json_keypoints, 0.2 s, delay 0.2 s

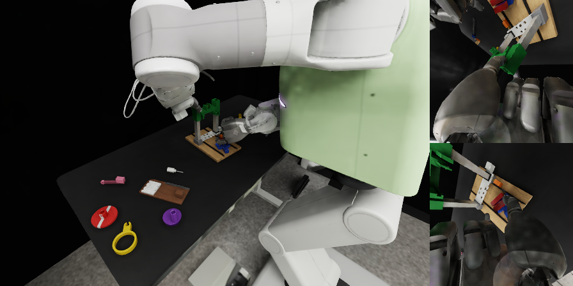R 377 15 87, 76 -42 -50, -48 -88 1, 55, tips -53 -65 200, -50 -131 201, -24 -79 96, -4 -83 91, 16 -88 80. L 502 67 190, -8 -54 -84, 99 -12 -2, 30, tips -44 75 197, -44 115 197, -25 76 99, -5 79 94, 14 82 85. Camera -67 610 564, 53 -62 -57, -76 -65 0
{"right": {"points": [286.0, 65.4, 147.4, 394.8, 48.2, 86.7, 358.9, -17.8, 87.6], "thumb": [-52.8, -64.8, 199.8], "index": [-50.5, -131.3, 200.7], "middle": [-23.9, -78.6, 96.1], "ring": [-4.3, -82.7, 90.8], "little": [16.3, -88.3, 79.6]}, "left": {"points": [511.8, 132.1, 290.8, 526.8, 64.4, 189.8, 477.4, 70.5, 190.6], "thumb": [-44.2, 75.4, 196.7], "index": [-44.3, 114.7, 197.3], "middle": [-24.8, 76.3, 99.4], "ring": [-4.7, 78.7, 94.2], "little": [14.1, 82.2, 84.5]}}

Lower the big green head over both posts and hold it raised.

{"right": {"points": [286.0, 65.5, 147.1, 395.4, 49.4, 86.5, 358.2, -18.9, 87.4], "thumb": [-52.6, -65.0, 199.8], "index": [-50.3, -130.8, 200.7]}, "left": {"points": [512.1, 132.1, 275.1, 512.2, 66.2, 174.3, 492.4, 68.7, 174.7], "thumb": [-44.5, 74.8, 196.9], "index": [-44.5, 115.0, 197.4], "ring": [-4.8, 78.8, 94.1]}}
